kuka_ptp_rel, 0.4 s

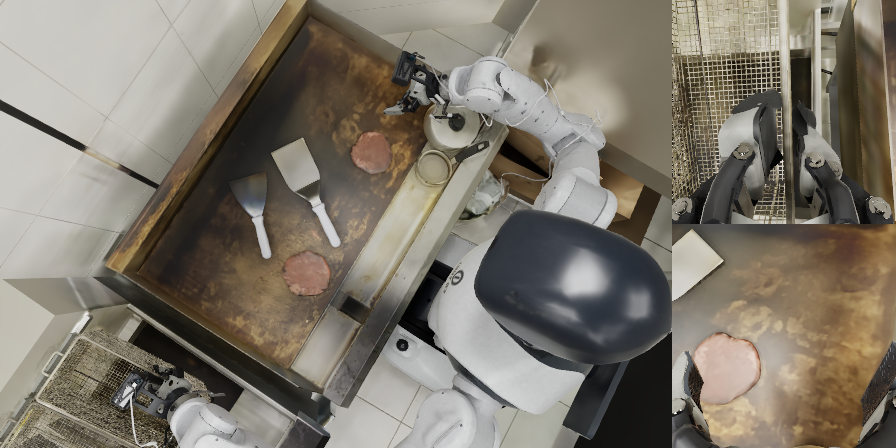R joints -86 -37 109 -124 -30 5 66, 461 -347 190, 79 21 -57, 25 -97 -2, 120. L joints 47 -23 -68 -84 26 1 -52, 576 520 196, 77 6 -64, -1 -99 -10, 5. Camera 339 127 1209, 6 -11 -99, -86 -52 1

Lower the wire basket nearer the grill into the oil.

L: PTP_REL {A1 -3.16, A2 0.29, A3 -0.22, A4 -0.08, A5 -0.39, A6 -0.33, A7 -3.50}
L: GRIP(0.0)
